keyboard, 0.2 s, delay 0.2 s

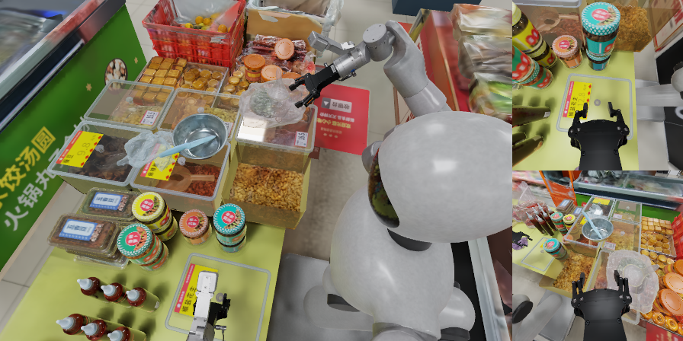R 131 592 667, -80 59 -12, -16 -1 99, 71. L -110 841 123, 5 77 64, 100 0 -8, 49. Camera 992, 1 84 55, 100 -1 0

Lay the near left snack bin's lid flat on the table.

esc
